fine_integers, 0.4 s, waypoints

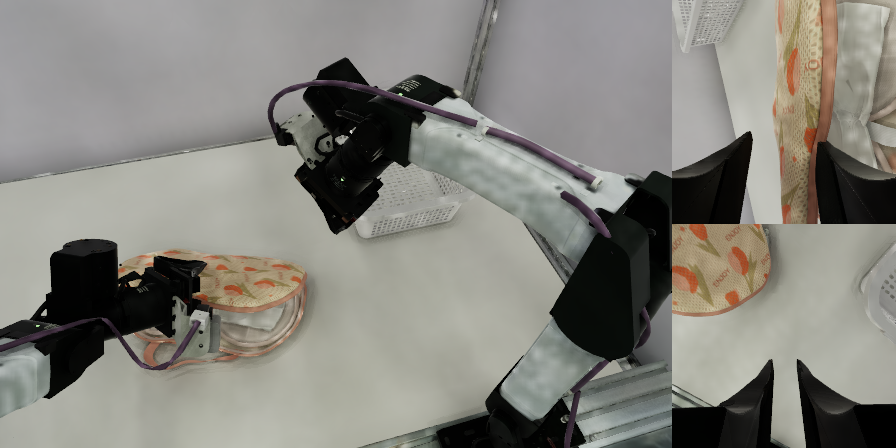R 301 -126 204, 37 30 -88, 62 -78 0, 21. L 304 88 124, 38 -79 -49, -55 24 -80, 46. Camera -122 -15 724, 62 -16 -77, -26 -97 0
30102,-12632,20374,-27316,-9514,-6978,2054,30356,8781,12434,-11049,24558,-15737,4639

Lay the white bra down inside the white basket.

30116,-12625,20379,-27315,-9514,-6983,1999,34813,6940,15634,-11543,24766,-15472,4554
